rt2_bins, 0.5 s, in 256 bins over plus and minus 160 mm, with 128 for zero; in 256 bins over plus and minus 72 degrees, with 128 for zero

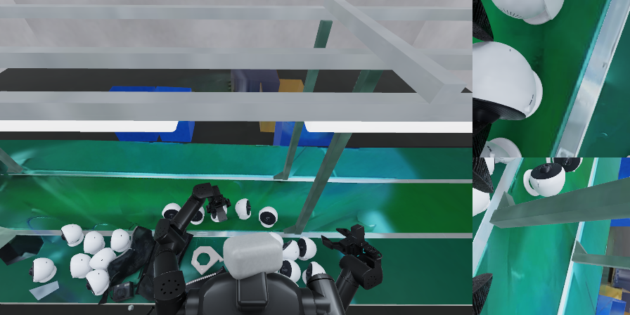R 379 -441 221, 75 32 -58, 38 -93 -2, 92. L 580 136 103, 19 -3 -98, -30 95 -9, 89. Camera -123 45 1314, 69 -1 -73, -1 -100 1

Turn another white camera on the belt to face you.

0 128 128 128 128 128 128 0 132 130 128 128 128 190 70
